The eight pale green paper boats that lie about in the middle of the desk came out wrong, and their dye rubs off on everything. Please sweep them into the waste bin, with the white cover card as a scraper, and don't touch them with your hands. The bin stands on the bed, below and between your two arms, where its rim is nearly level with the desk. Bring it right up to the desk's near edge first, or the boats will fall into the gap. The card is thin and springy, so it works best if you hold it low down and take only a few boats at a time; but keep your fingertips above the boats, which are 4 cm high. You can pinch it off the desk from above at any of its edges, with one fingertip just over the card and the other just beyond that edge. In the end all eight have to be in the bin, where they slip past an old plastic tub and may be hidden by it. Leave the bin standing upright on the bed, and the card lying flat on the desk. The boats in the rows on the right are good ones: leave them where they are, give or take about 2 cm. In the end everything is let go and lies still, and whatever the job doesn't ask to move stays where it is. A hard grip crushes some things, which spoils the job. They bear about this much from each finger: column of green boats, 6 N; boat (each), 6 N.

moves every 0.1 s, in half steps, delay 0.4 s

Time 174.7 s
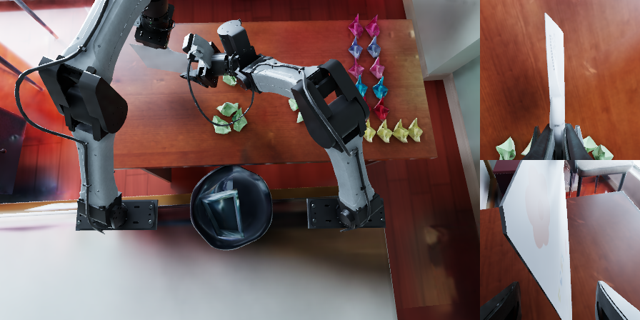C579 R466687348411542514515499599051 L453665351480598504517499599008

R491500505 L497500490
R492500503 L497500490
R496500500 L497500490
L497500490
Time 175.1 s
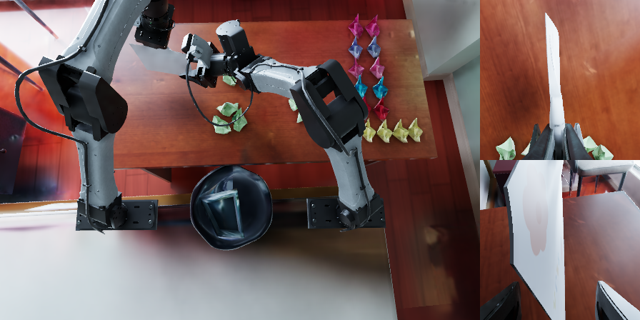C579 R465687349411542514515499599051 L453665351480598504517499599008

L497500490
L497500490
L497500490
L497500490
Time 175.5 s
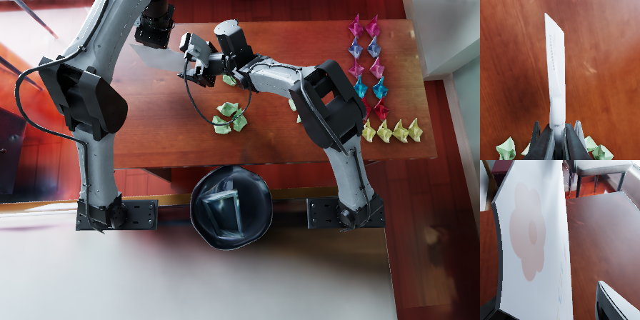C579 R464687349411543515516500599051 L453665351480598504517499599008

L497500490
L495500491
R500500500500500500460 L495500491
R498500500500500500460 L497500490
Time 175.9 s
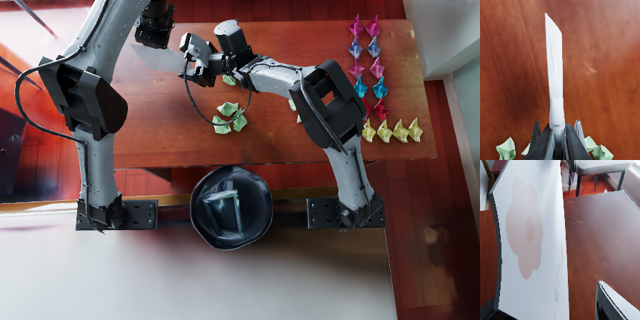C579 R464687349411543515516500599051 L453665351480598504517499599008

R500500500500500500469 L497500490
R500500500500500500489 L497500490
R500500500500500500493 L497500490
R500500500500500500493 L497500490
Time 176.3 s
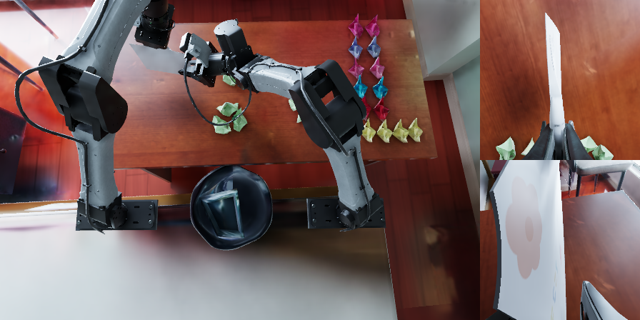C579 R464687349411543515516500599022 L453665351480598504517499599008

R500500500500500500493 L497500490
L497500490
L497500490
L497500490
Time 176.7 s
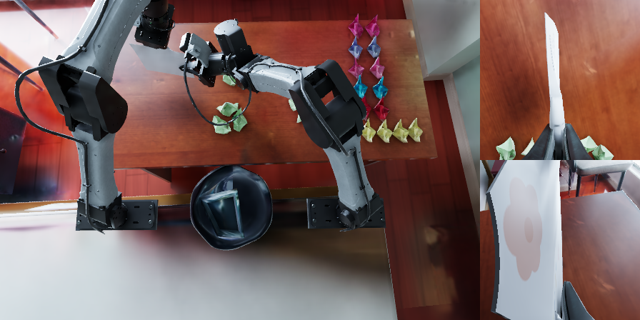C579 R464687349411543515516500599008 L453665350480598504517499599008

L497500490
L495500491
L495500491
L497500490
L497500490
L497500490
L495500491
L497500490
L497500490
L497500490
L497500490496500502522
L497500490496500502522
L495500491496500502517
L495498493
L495498493
L497498492
L497498492
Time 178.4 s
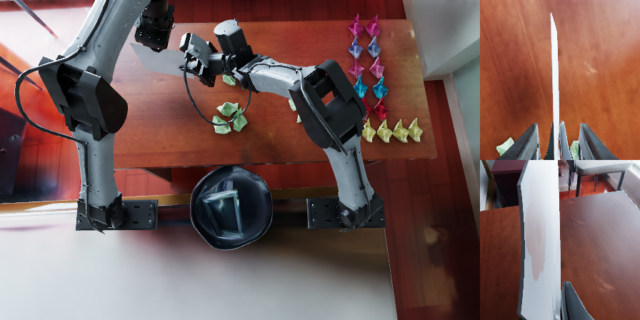C579 R464687349411543515516500599007 L453665350480598504517499599029

L495498493
R546498495500492500494 L463478478
R591496488502486500494 L429458464
R630496477500480500494 L410448434
